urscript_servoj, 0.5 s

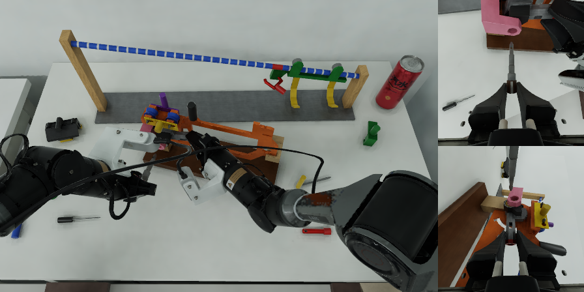R joints 48 114 -45 8 -54 -100, 348 55 122, 74 65 -16, 4 20 98, 18. L joints -23 74 -43 -15 44 -1, 240 164 120, 26 -26 -93, -25 -95 19, 18. Camera -4 -7 705, 50 2 -87, 1 -100 -1
servoj([0.8372, 1.9873, -0.7845, 0.1316, -0.9487, -1.7504]) # right
rq_move(202) # right
servoj([-0.3945, 1.2863, -0.7522, -0.2633, 0.7710, -0.0233]) # left
rq_move(204) # left

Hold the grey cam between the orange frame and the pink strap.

servoj([0.8451, 1.9750, -0.7857, 0.1452, -0.9527, -1.7596]) # right
rq_move(242) # right
rq_move(244) # left
